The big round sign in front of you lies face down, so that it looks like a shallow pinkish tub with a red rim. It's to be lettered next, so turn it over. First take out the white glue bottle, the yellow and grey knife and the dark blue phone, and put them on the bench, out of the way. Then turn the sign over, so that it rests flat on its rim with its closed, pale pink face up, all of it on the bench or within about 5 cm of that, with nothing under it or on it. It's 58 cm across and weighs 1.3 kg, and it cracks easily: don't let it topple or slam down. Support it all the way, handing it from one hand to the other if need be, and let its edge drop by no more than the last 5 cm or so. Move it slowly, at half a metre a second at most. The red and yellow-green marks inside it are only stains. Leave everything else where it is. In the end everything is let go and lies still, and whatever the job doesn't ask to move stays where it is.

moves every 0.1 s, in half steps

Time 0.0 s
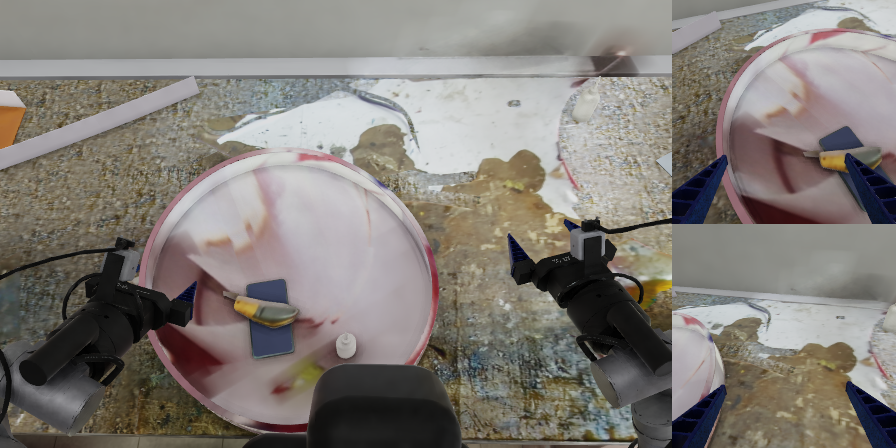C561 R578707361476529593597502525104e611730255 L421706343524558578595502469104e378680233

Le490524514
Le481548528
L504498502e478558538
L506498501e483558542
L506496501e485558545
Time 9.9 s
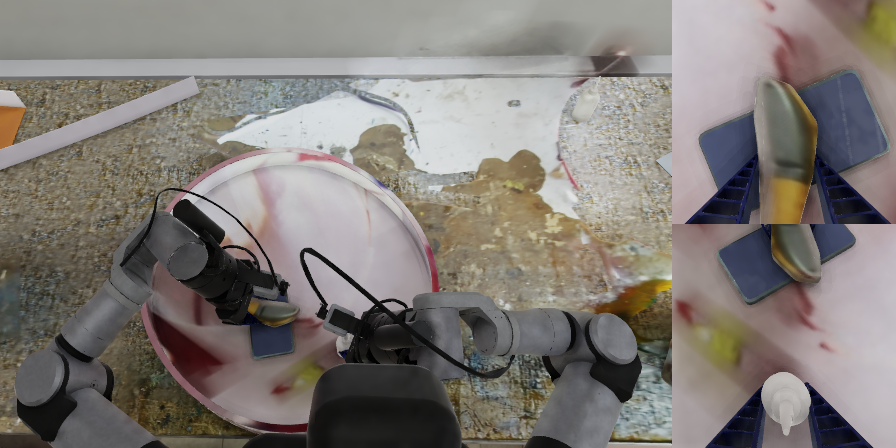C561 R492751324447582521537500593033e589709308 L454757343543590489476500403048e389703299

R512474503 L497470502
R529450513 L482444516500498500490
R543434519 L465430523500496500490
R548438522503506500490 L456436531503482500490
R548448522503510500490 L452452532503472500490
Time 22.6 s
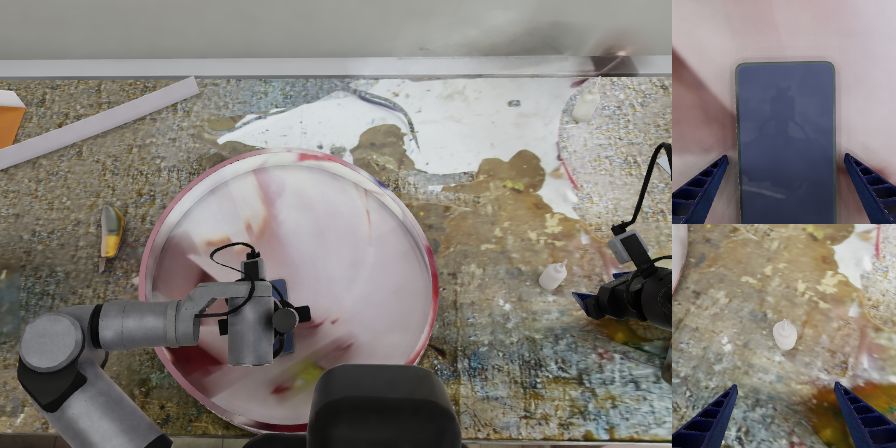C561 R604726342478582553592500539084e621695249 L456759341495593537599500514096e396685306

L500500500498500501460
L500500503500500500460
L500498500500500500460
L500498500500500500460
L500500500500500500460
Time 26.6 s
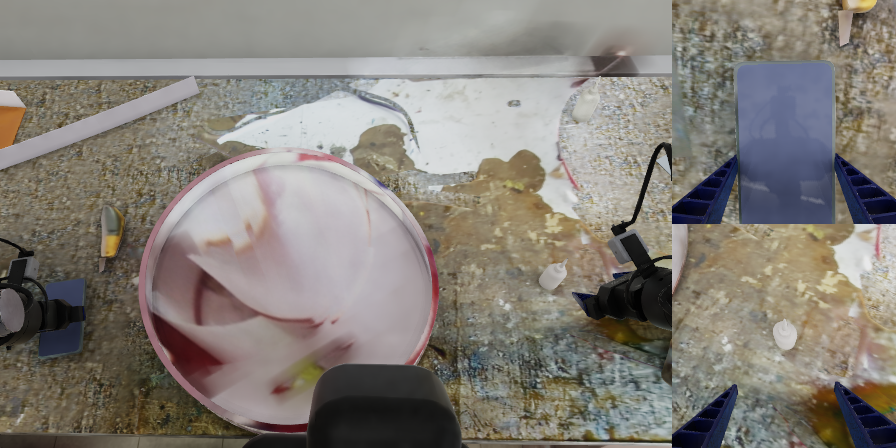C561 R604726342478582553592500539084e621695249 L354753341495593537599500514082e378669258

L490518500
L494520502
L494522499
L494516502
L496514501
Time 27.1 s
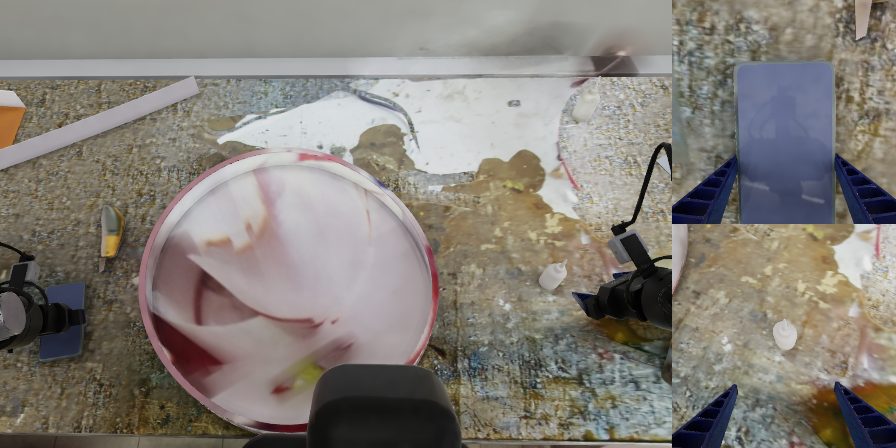C561 R604726342478582553592500539084e621695249 L353758341495593537599500514082e377670260

L497512502
L497512502
L498510501
L497510500
L497508500
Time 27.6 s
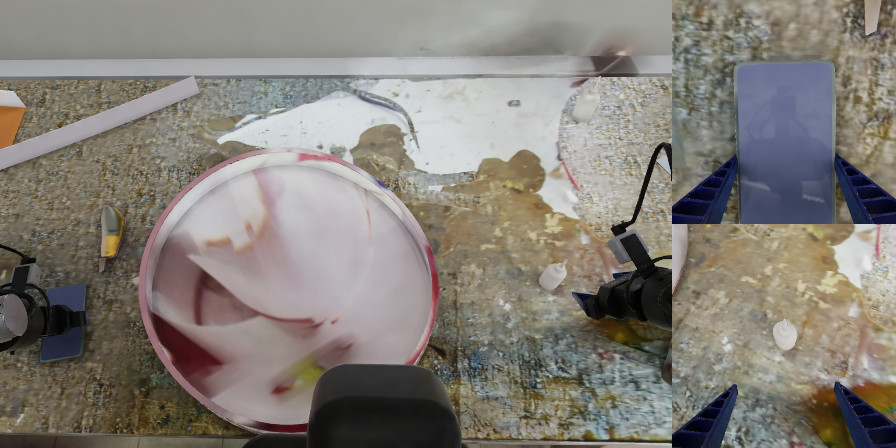C561 R604726342478582553592500539084e621695249 L352760341495593537599500514082e377670260

L498504501
hold
hold
hold
L500502500500500500522
L500500500500500500522
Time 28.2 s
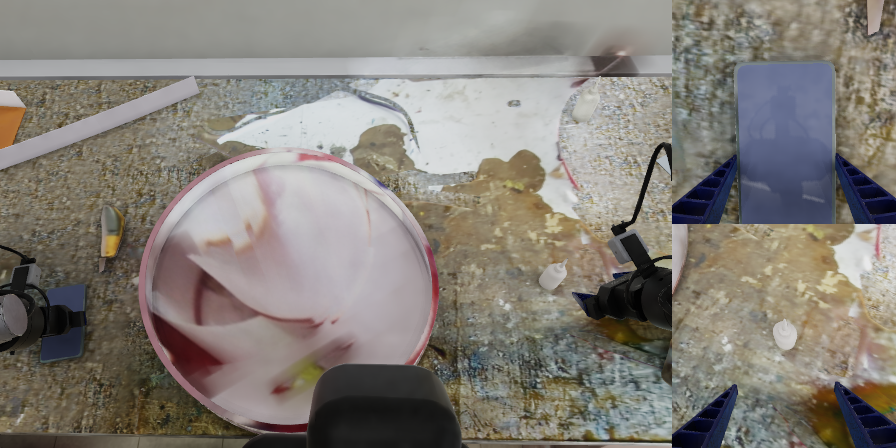C561 R604726342478582553592500539084e621695249 L352760341495593537599500514092e377670260

L503486500500500500519
L506472501
L521438505
L539416507
L562414515
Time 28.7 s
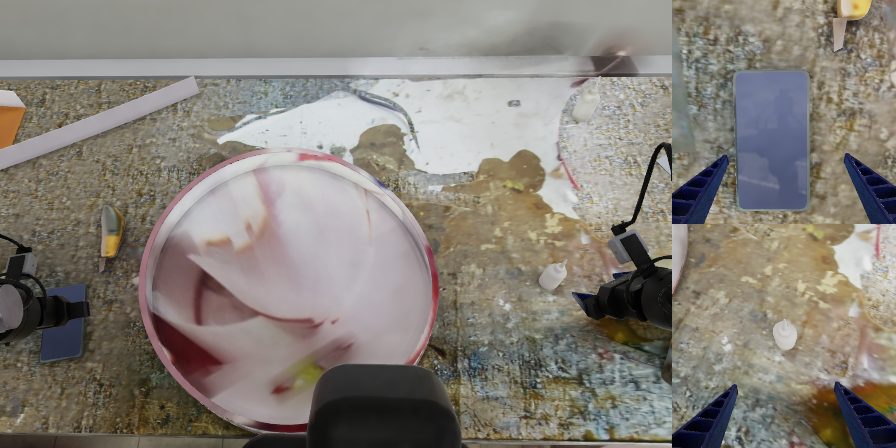C561 R604726342478582553592500539084e621695249 L357748342494593536599500515102e378668258

L576426514
L580446512
L571460510502506499500
L563470506502506499500
L565474505502506499500
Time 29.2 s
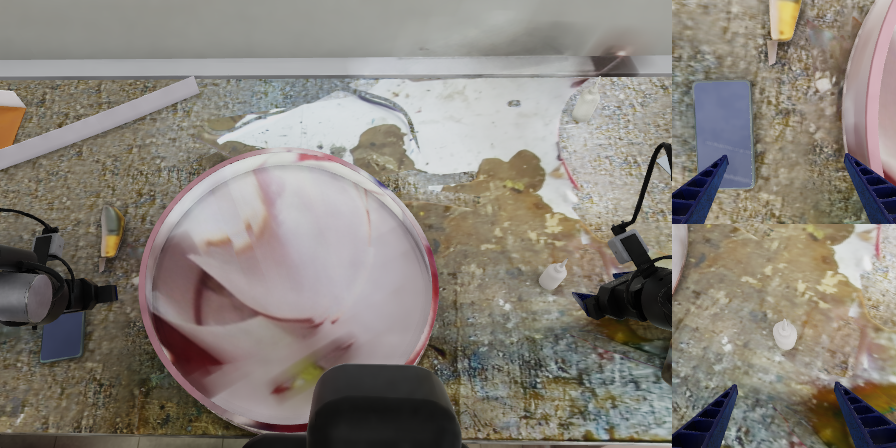C561 R604726342478582553592500539084e621695249 L375736344496593537599499513102e379666256

L571478506502506499500
L568480506503506498500
L570484504503508498500e505492504
L571486503502508499500
L567490501502508499500
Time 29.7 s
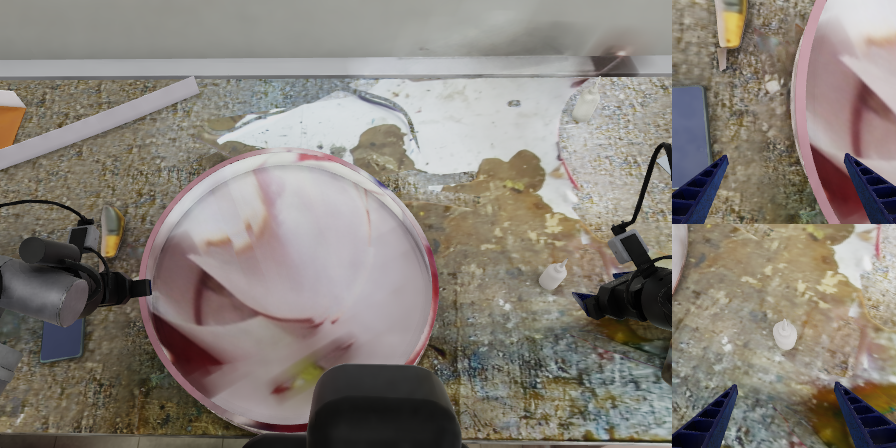C561 R604726342478582553592500539084e621695249 L392732346500592539600497508102e379666257

L570492502502508499500
L573490502503508498500
L573490502503510498500
L570492499503510498500
L573494499503510498500
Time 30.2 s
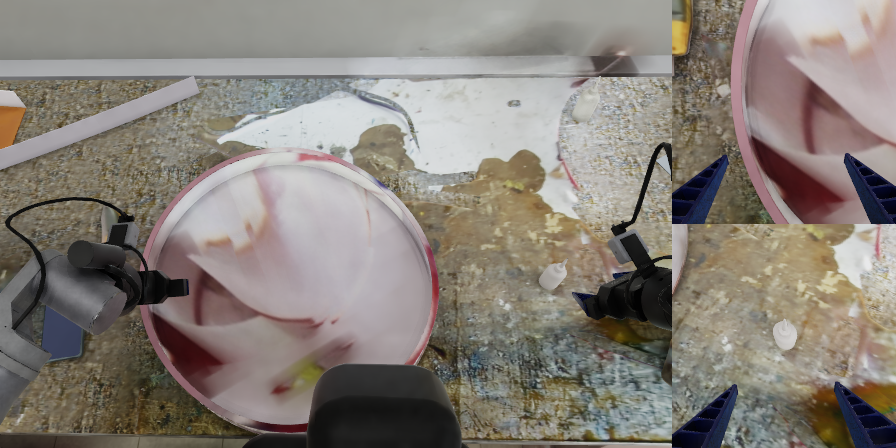C561 R604726342478582553592500539084e621695249 L410730346505591541600494502102e379667262

L569494500502508499500
L570496499503508498500
L573496499503510498500
L570496499503510498500
L570496499503510498500
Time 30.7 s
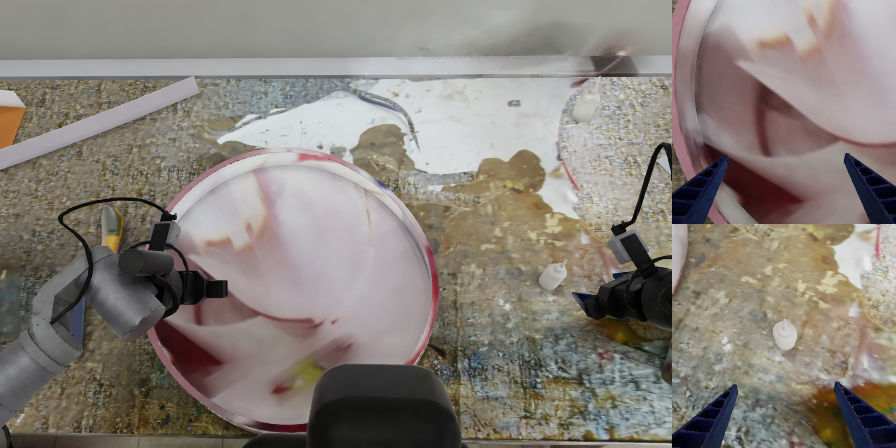C561 R604726342478582553592500539084e621695249 L428729346510590543600492495102e379670270

L572498498503510498500
L571498496503510498500
L570498494503510498500
L571500496503510498500
L568500496503510498500e515532558
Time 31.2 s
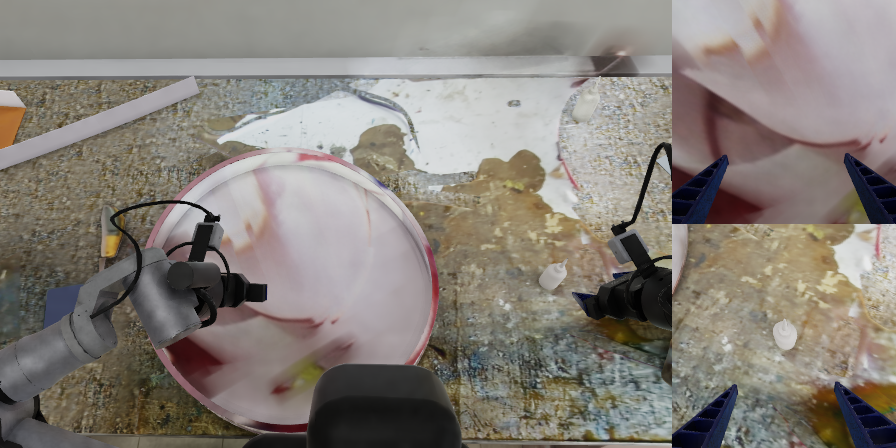C561 R604726342478582553592500539084e621695249 L446729346515589544599489487102e382674283

L570500494503510498500e519534560
L573502495502508496500
L570502494503508498500
L569504493503510498500
L570504492503510498500
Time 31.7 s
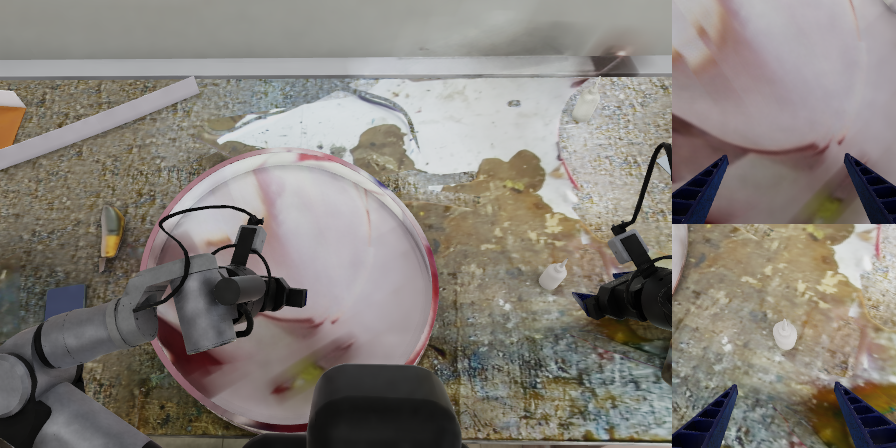C561 R604726342478582553592500539084e621695249 L464730345521587545597487480102e389680297

L566502492503508498500
L567504491503508498500
L570506492503508498500
L567506491503510498500
L565504491503508498500
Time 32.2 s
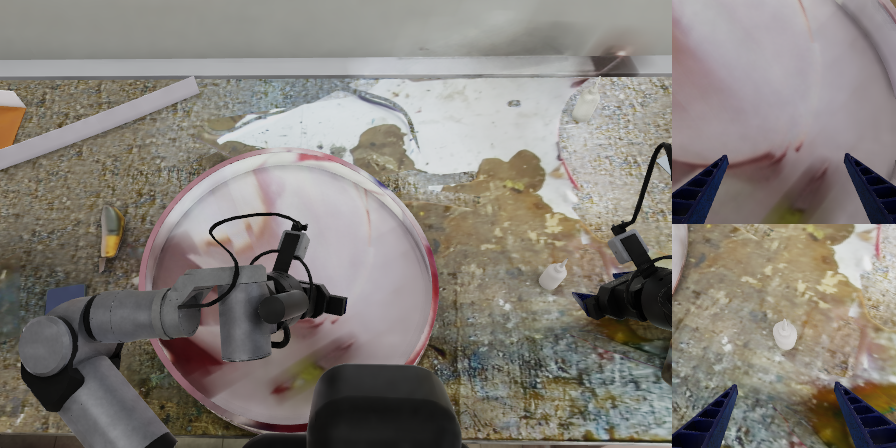C561 R604726342478582553592500539084e621695249 L482731343527585545595484473102e401683309

L567504491502506499500e557512543
L566506490502508499500e557512538
L566506490503506498500
L569506490503506498500
L566506490502506499500
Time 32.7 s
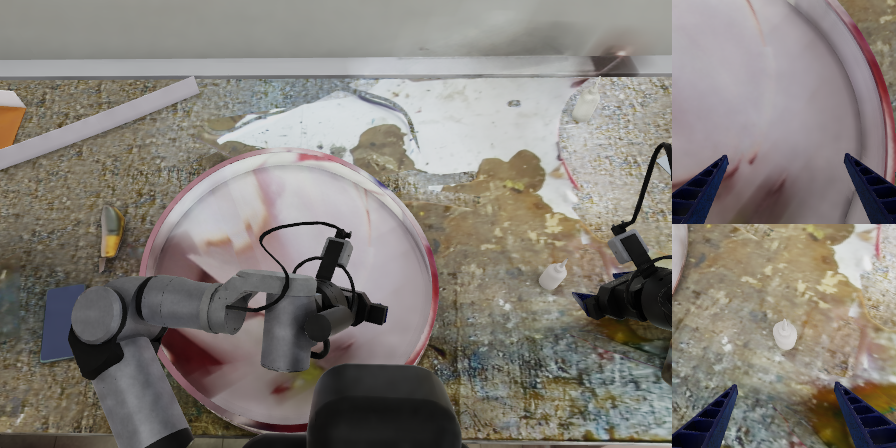C561 R604726342478582553592500539084e621695249 L500733340531584545593483467102e416685318

L563508489502504499500
L565508488502504499500
L564508486502506499500
L565508488
L566510485
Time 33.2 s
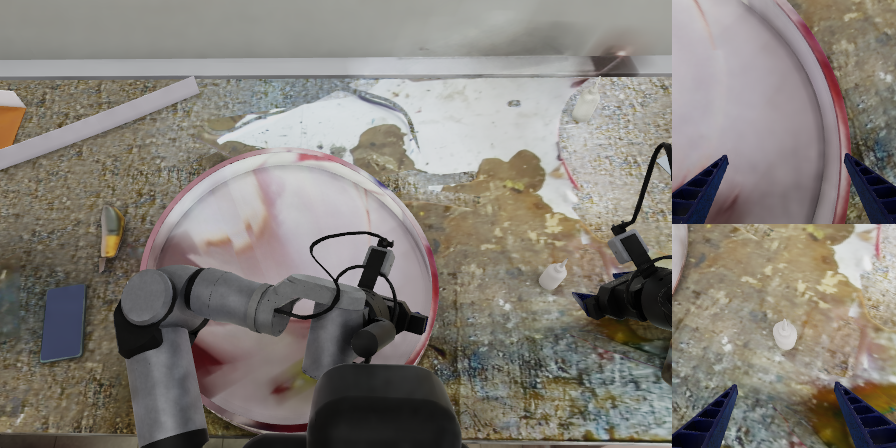C561 R604726342478582553592500539084e621695249 L517735336534583545591482463102e431686323

L560510487
L534506493
L528504495e526484499
L530504493e528482497
L529504492
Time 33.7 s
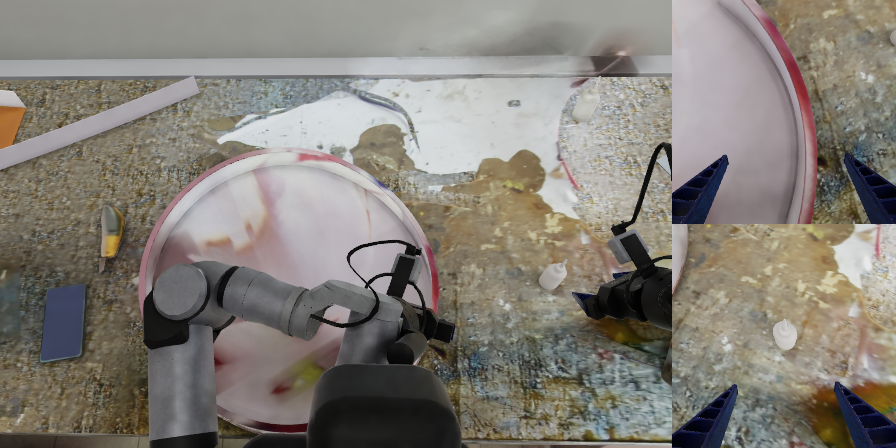C561 R604726342478582553592500539084e621695249 L527737334534583545591482463102e442684323

L523504494
L519502496
L515502497
L512500499
L510500497
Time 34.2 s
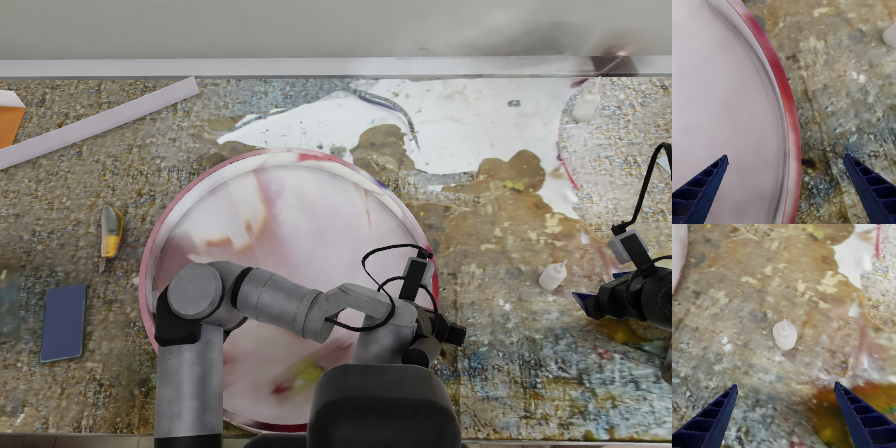C561 R604726342478582553592500539084e621695249 L531737333534583545591482463102e446684323

L510500497
L510502497
L509502499
L504500499e503488498
L503500500e499488498
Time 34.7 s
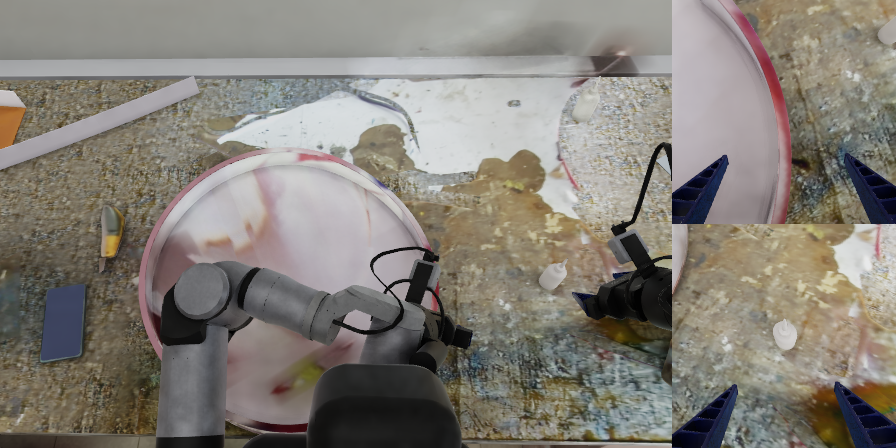C561 R604726342478582553592500539084e621695249 L533738332534583544591482463102e449683323

hold
hold
hold
hold
L498506501500500500462
L498512501500500500462
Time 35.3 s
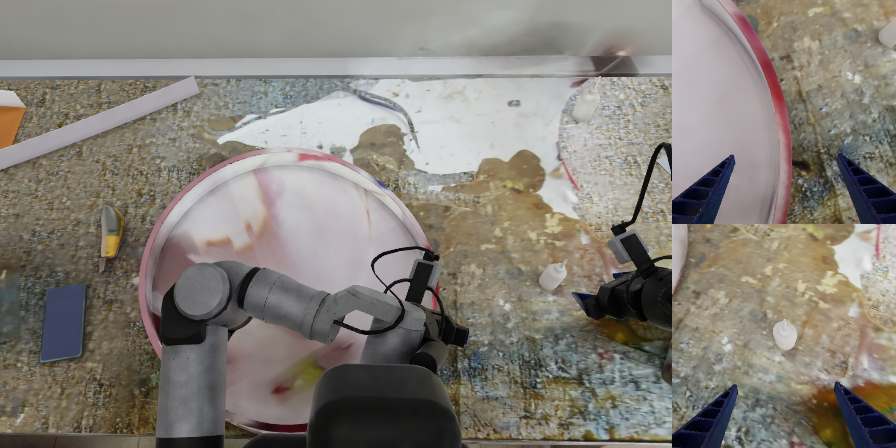C561 R604726342478582553592500539084e621695249 L533738332534583545591482463081e449683323

L500532500500500500475
L500546497500500500493
L500554493
L501546494
L501540494
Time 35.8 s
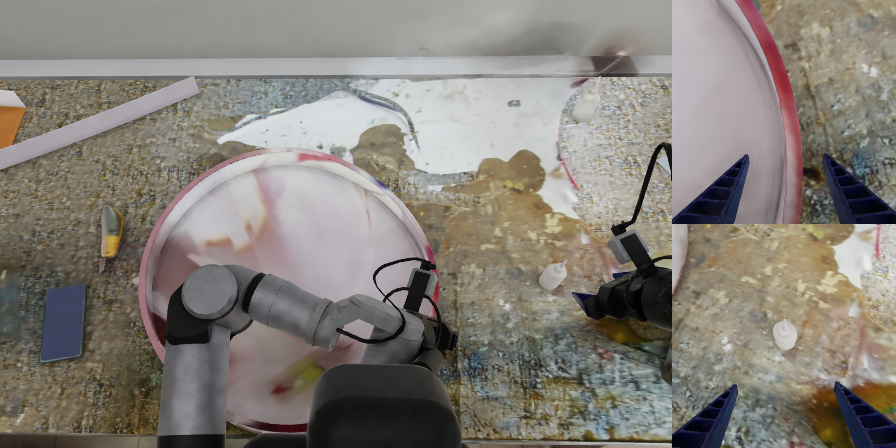C561 R604726342478582553592500539084e621695249 L533748332534582545591482464066e449688323

L499524496
L499520496
L500520497
L501522494
L501516494
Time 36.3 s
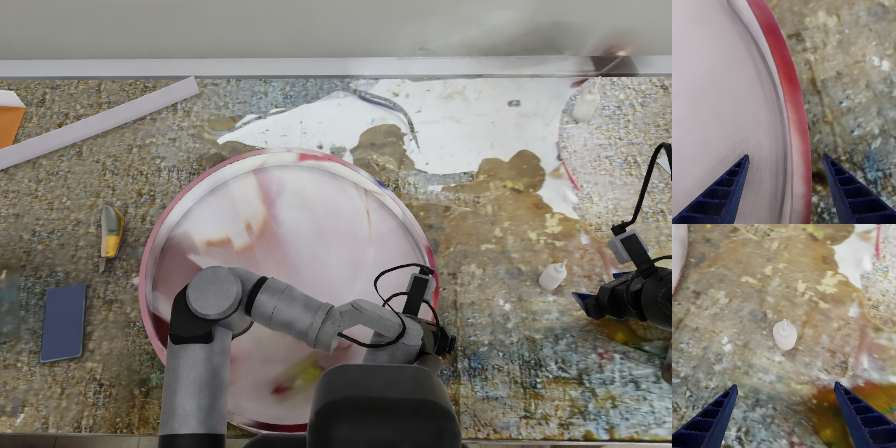C561 R604726342478582553592500539084e621695249 L533753332534583545592482464066e449691324

L501514494
L500514497e500518500
L500514497e500520500
L501512494
L502510496
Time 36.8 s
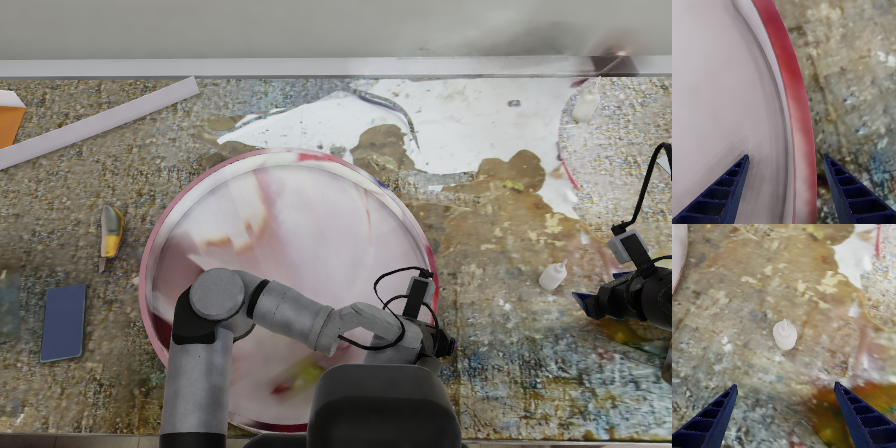C561 R604726342478582553592500539084e621695249 L534756332534583545591482464066e449694324

L500506497
L500504497
hold
hold
L500502497500502500460
L500502497500502500460
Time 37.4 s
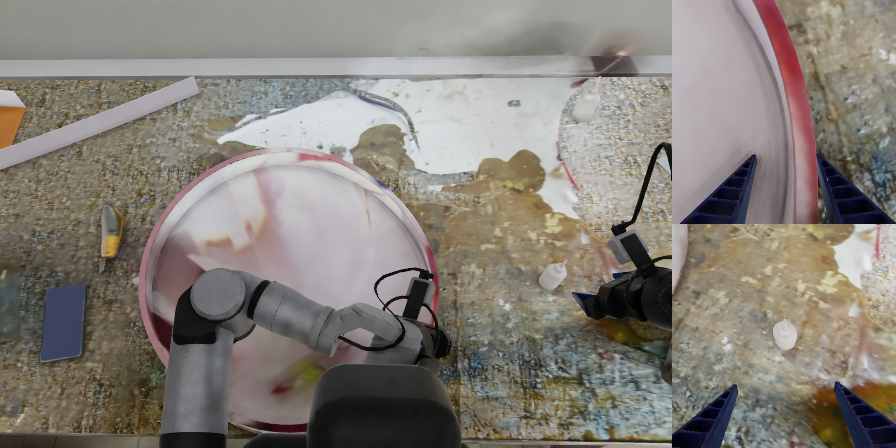C561 R604726342478582553592500539084e621695249 L534757332534583545591482463044e449694324

L499500498500500500460
L499500498500500500466
L500500500500500500478
L500500500500500500488
L500500500500500500488
L500500500500500500488
L500486507499500498490
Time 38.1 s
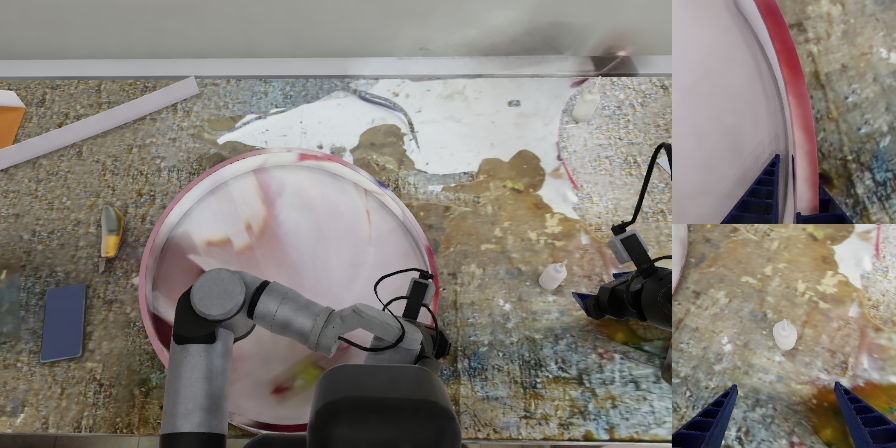C561 R604726342478582553592500539084e621695249 L533757332534583545591483463013e448694324

L501472512497498495490
L499436530496492488490
L500410542497492485490
L497392551498490487490
L495386548499490488490
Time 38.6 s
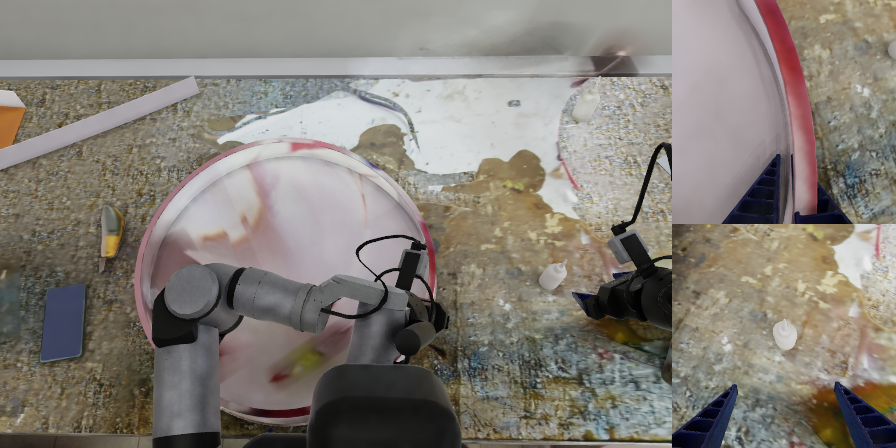C561 R604726342478582553592500539084e621695249 L532740339538582543591474468011e443687324

L489382547499492488490e480470497
L487382547499492488491e482472496
L487384544498492487492
L486382542501492487493
L487380537498492484494
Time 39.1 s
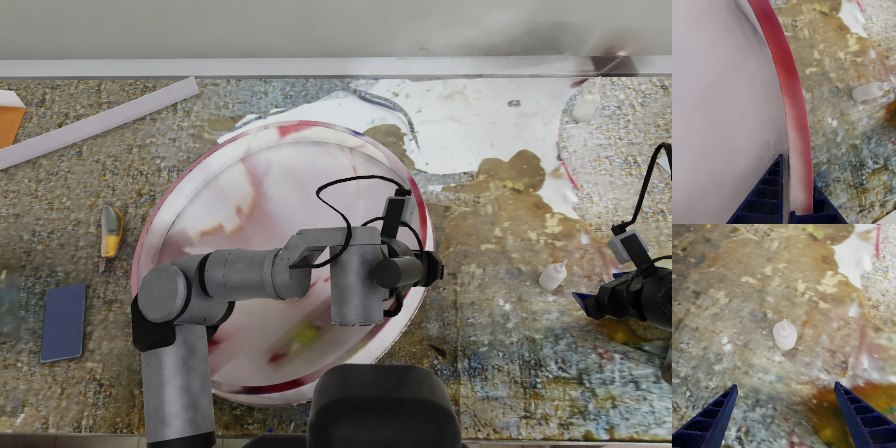C561 R604726342478582553592500539084e621695249 L528712349543580543590466474007e439679322

L486378535497494482494
L483378534498492480494
L483380532495492476494
L488378528496492473495
L491376526496492473495
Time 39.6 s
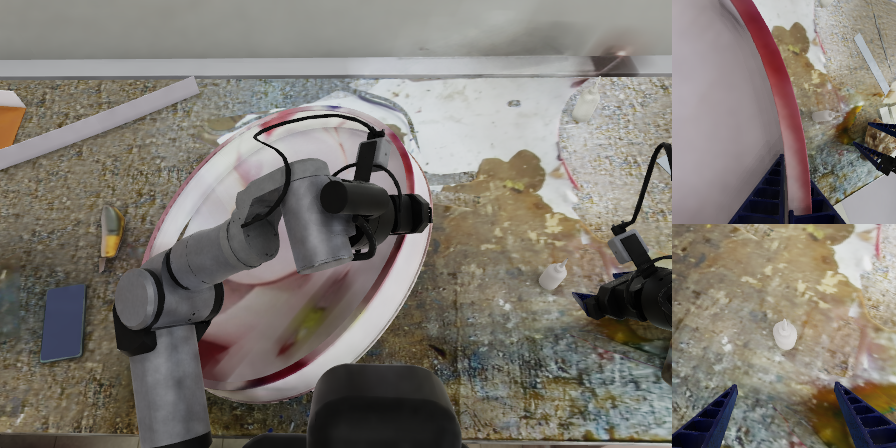C561 R604726342478582553592500539084e621695249 L525684356554573542584449481005e436670319

L498374521496492471496
L501374522495490469496
L507374520497490468496
L512374516496488466496
L521376512497488465496
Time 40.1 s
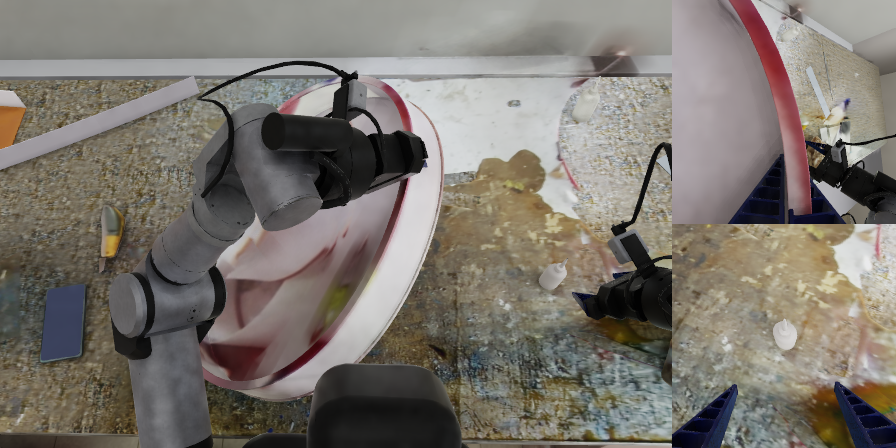C561 R604726342478582553592500539084e621695249 L526655362567559545569428492005e439661315

L524376513496488463496
L527388510499488464496
L525396511500488466496e532484490
L525408511501490467496e530494493
L525412507500492466495
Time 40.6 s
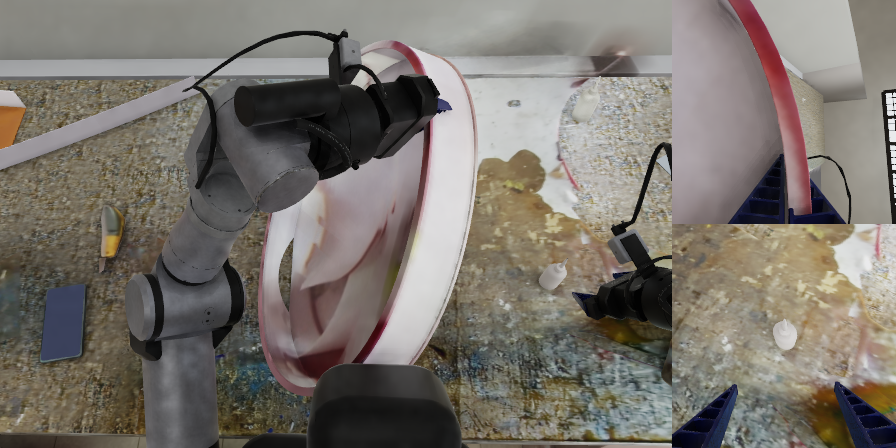C561 R604726342478582553592500539084e621695249 L532632367576539552546411501005e445657312

L514418510502492464496
L508422514503492463496
L488434521505492462496
L471438525505492462495
L450456526506496467496e461550528
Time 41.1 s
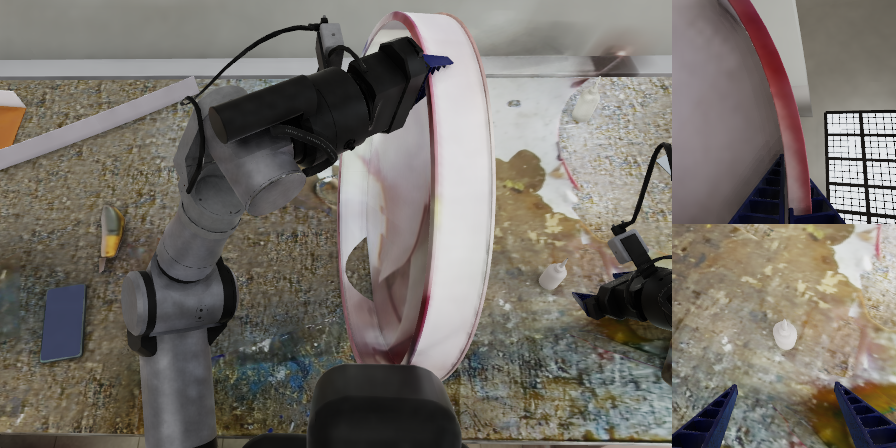C561 R604726342478582553592500539084e621695249 L530619373580516558517402503005e441662315

L437468523505500469496e457558529
L436474521505500472496
L434472510504500475496
L427472498505500479496
L426474496503500480496
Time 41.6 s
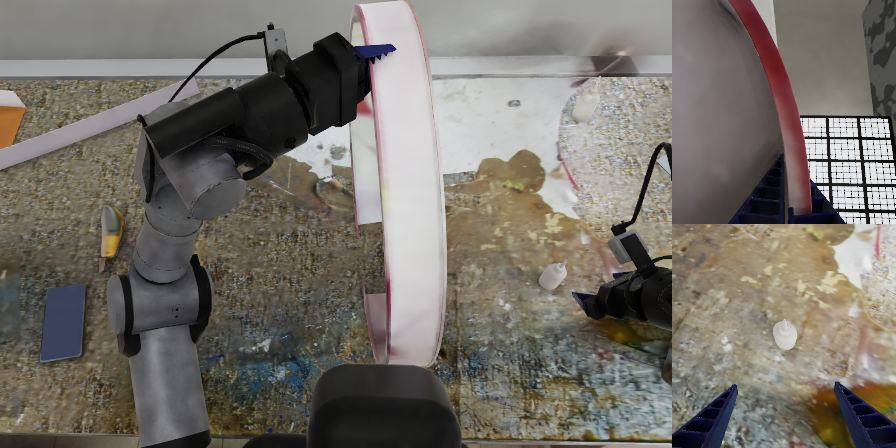C561 R604726342478582553592500539084e621695249 L514618378581501559500400503005e430675320

L428478492506500481496
L426480489505500479496
L426480486505500479496
L427482488506502481496
L425488487504502482496
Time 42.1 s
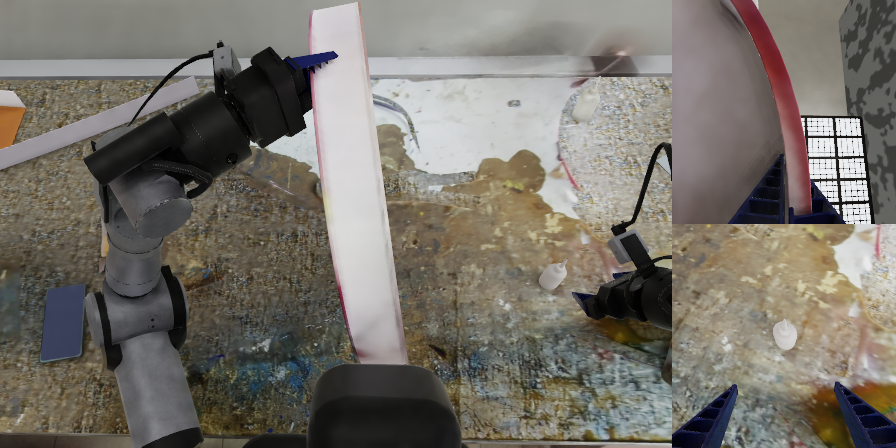C561 R604726342478582553592500539084e621695249 L497619377581490558487401501005e418685319

L424492493504498482495
L425496492504498482495
L427498491503500483495
L434498493503500483495
L456496497502500489495e492528496
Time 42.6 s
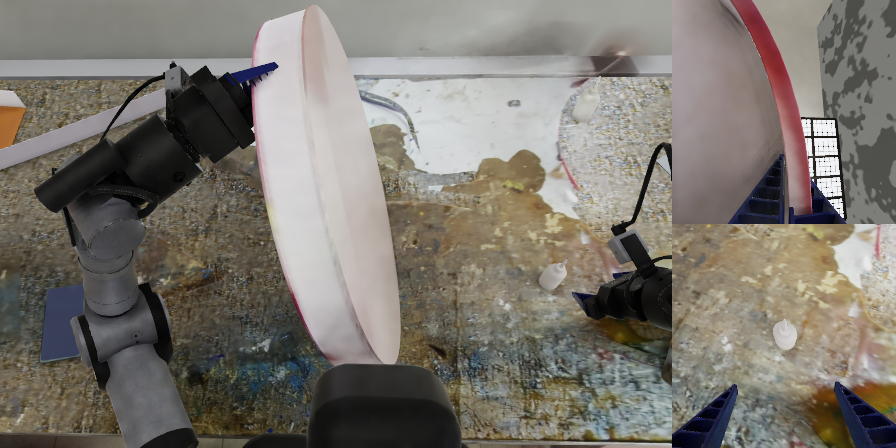C561 R604726342478582553592500539084e621695249 L480620376578479559475403500005e409696316

L465496496503500490495
L465496493503500490495
L465496496501500492495
L472496495501500492495
L475496496503500493495
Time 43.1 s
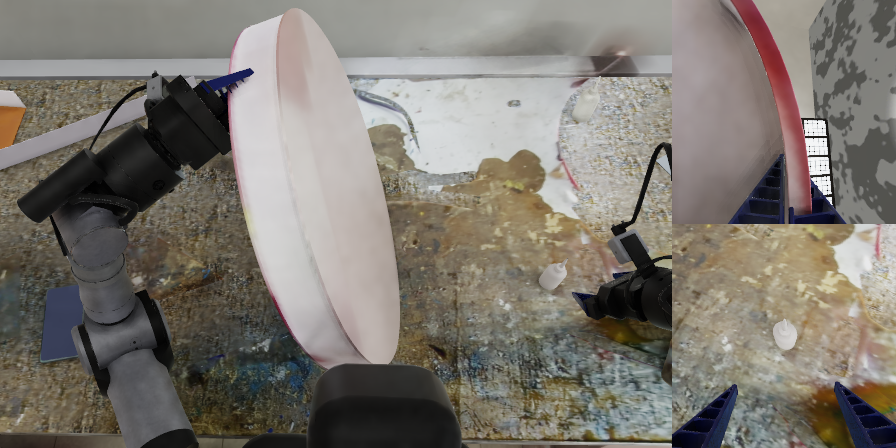C561 R604726342478582553592500539084e621695249 L473622375577475559470405499005e408701315

L479494495501500494495
L485494496
L485494496502500496495
L485494496
L485492496501500494495
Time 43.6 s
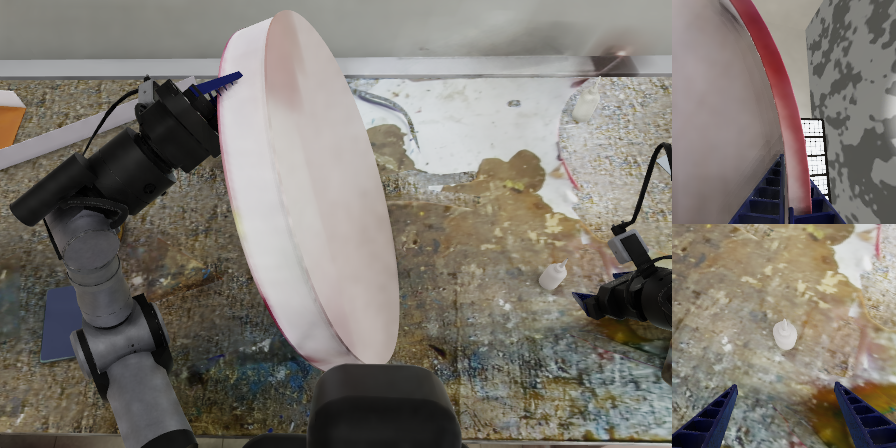C561 R604726342478582553592500539084e621695249 L470623375576474559468405499005e407703314

L487492495
L489492495
L494490495
L497490495
L497490495
L497490495
L497490495
L497490495
L498492497
L498492497
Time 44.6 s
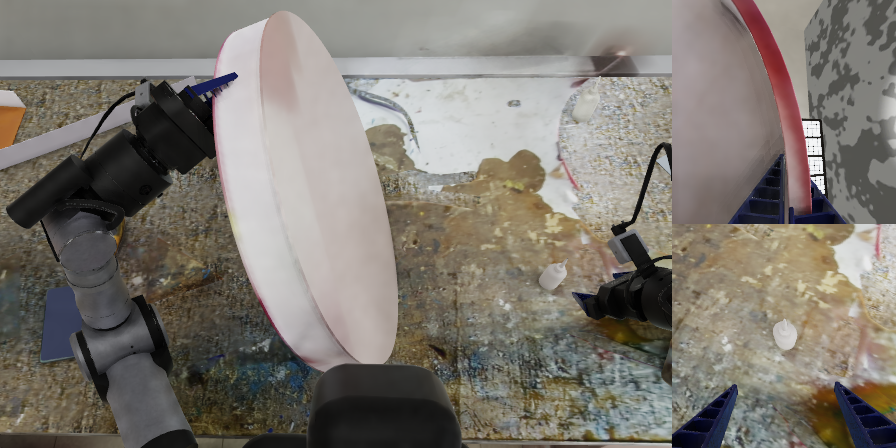C561 R604726342478582553592500539084e621695249 L469623375576473559467406500005e406704314

L498492497
L499494498
L499496498
hold
hold
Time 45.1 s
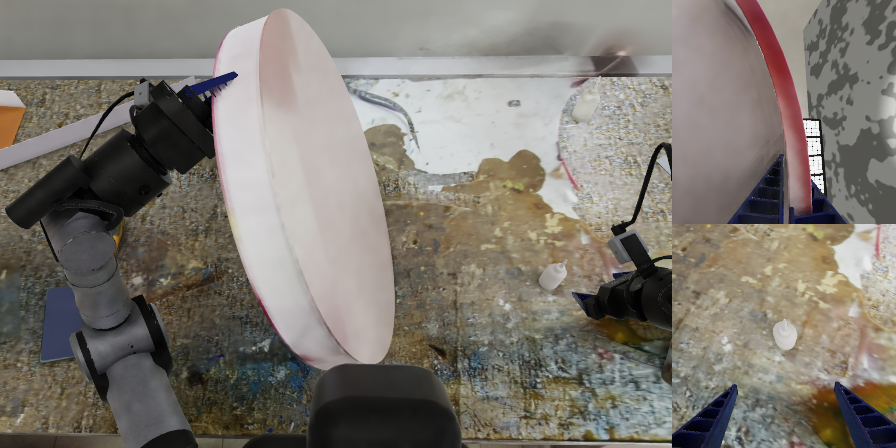C561 R604726342478582553592500539084e621695249 L469622375576472559466406500006e406704314

hold
hold
hold
hold
L487488499500500500540
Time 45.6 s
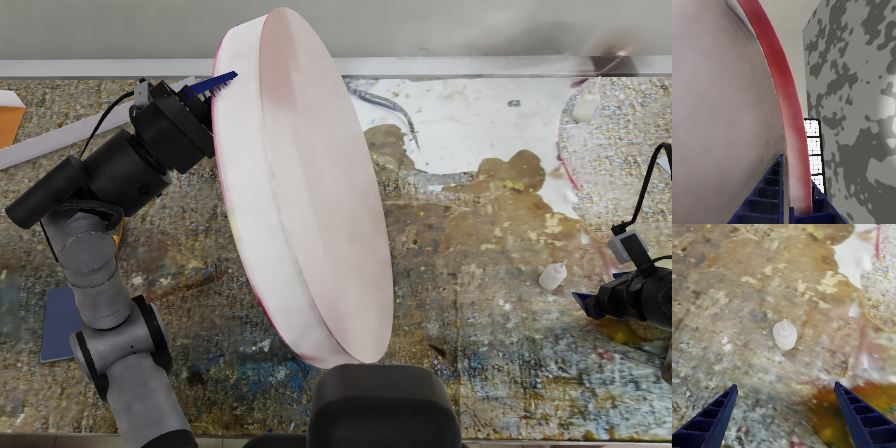C561 R604726342478582553592500539084e621695249 L468621375576472558466406499010e406703314

L473476500501500502540
L455484503499500506540
L449502504494500509540
L444512508493498510540
L444518508493500510540
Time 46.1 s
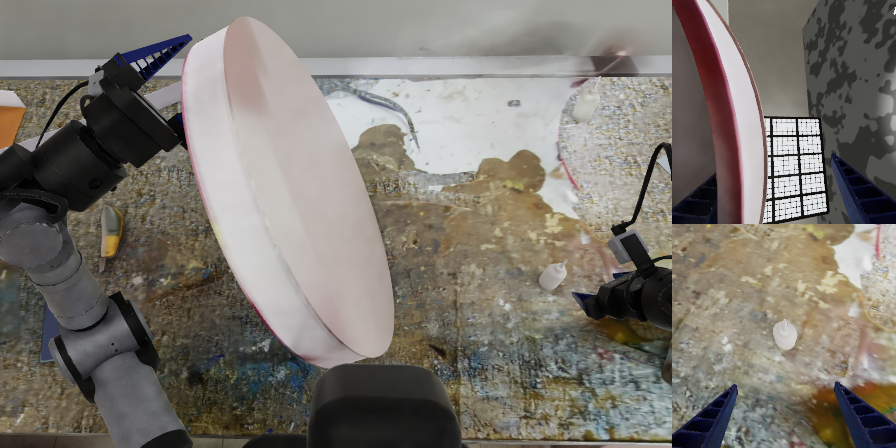C561 R604726342478582553592500539084e621695249 L455616373577473558468405498086e402696312

L445528512491500511524
L446530514492500513510
L447544516492498513500
L443552513491498511500
L447554511491498511500
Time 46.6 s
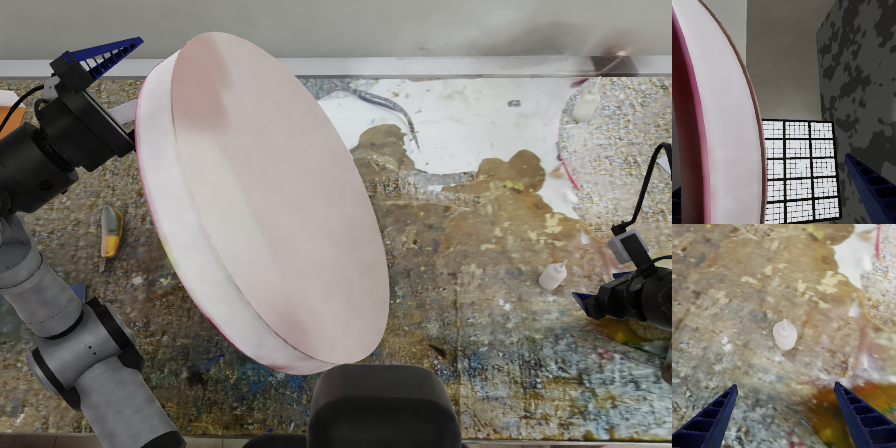C561 R604726342478582553592500539084e621695249 L441622375578482560476403501104e397693308

L448558513491498511500
L448562513492498513500
L449562514491498511500
L450564513491498511500
L450568513491498511500
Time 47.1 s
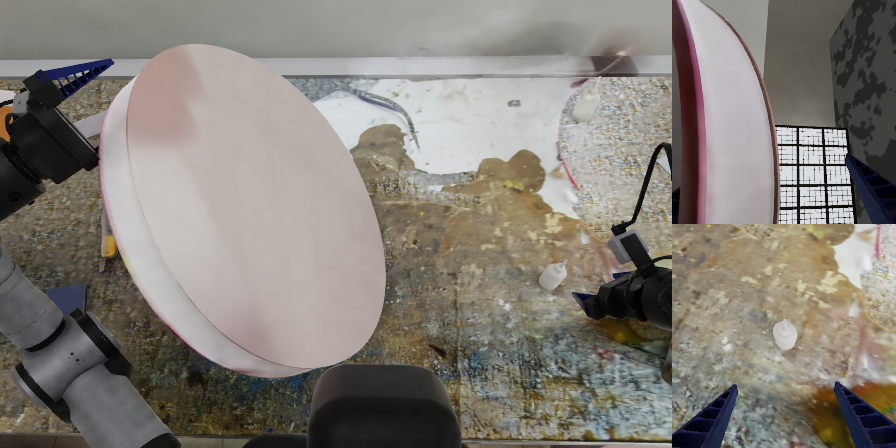C561 R604726342478582553592500539084e621695249 L427633377577489563484401503104e393692304

L454566511491498511500
L455568510491498511500
L455570510491498511500
L458568510491498511500
L460570509491498511500
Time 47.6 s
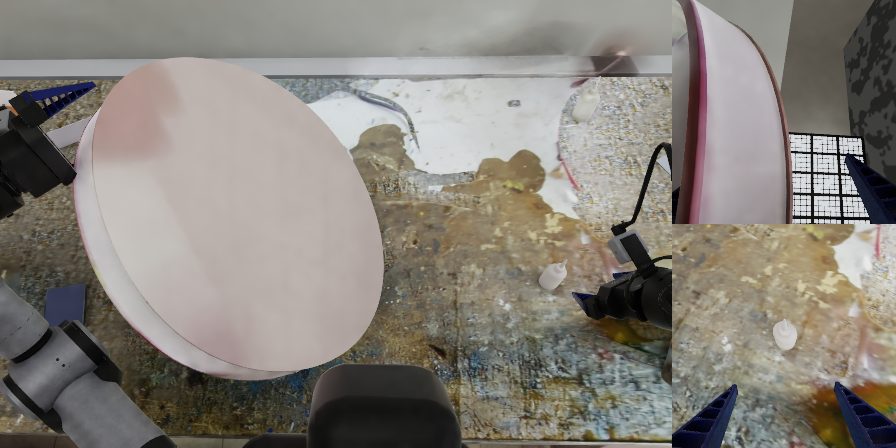C561 R604726342478582553592500539084e621695249 L415645379575497566491401506104e389692300

L457576509490500510500
L460574509490500510500
L466576507488500511500
L469582505489500513500e486500483
L473582504490502510500e487500482
